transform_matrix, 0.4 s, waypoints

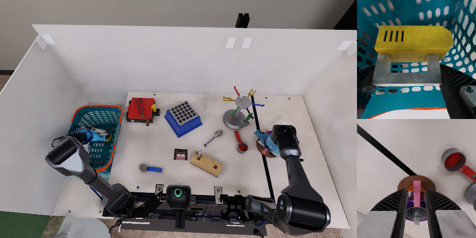R 238 -361 267, 15 -19 -97, 70 72 -3, 28. L 363 500 137, 61 -11 -78, 22 98 3, 86. Camera -89 29 1077, 50 3 -86, 4 -100 -1
right matrix: -0.701 0.697 0.152 0.238 0.672 0.716 -0.189 -0.361 -0.241 -0.030 -0.970 0.267; gripper: 0.028
left matrix: -0.759 0.215 0.614 0.363 0.186 0.976 -0.113 0.500 -0.624 0.028 -0.781 0.137; gripper: 0.086

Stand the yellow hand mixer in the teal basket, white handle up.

right matrix: -0.701 0.697 0.152 0.238 0.671 0.717 -0.189 -0.361 -0.241 -0.031 -0.970 0.267
left matrix: -0.751 0.233 0.617 0.361 0.185 0.972 -0.143 0.491 -0.634 0.007 -0.774 0.105; gripper: 0.046
